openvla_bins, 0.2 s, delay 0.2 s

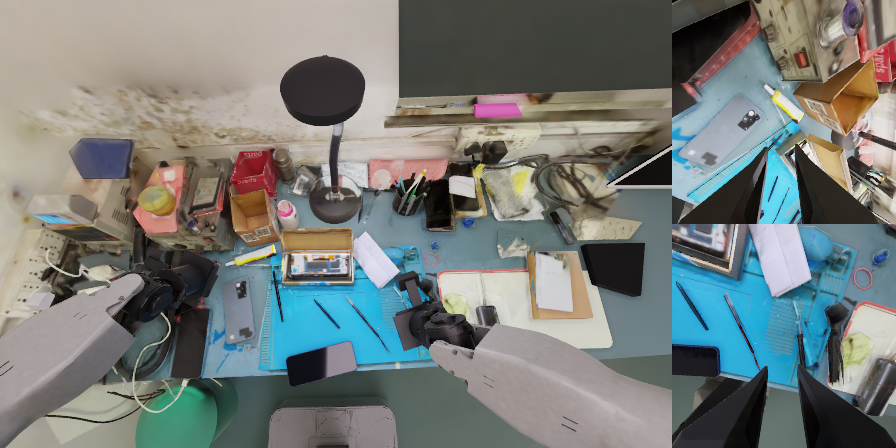R 165 213 604, -4 18 98, 95 -28 9, 32. L -285 107 628, 11 -3 99, 39 -92 -7, 30. Base. Head 0 63. Camera 774, -3 -41 -91

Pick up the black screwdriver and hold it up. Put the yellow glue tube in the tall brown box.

143 148 140 121 128 121 91 121 131 145 123 132 95 84 128 128 128 128 128
